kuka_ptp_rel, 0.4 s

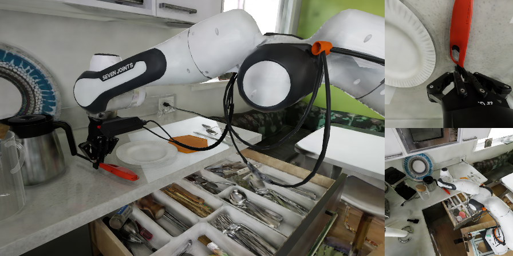R joints 34 61 -11 -53 14 123 -3, 724 408 20, 11 12 -99, -44 90 6, 16. Camera -12 527 379, 80 -52 -31, -53 -85 4

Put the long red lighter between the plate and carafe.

PTP_REL {A1 0.14, A2 -0.12, A3 -0.16, A4 -0.18, A5 0.12, A6 0.09, A7 -0.08}
GRIP(0.2)
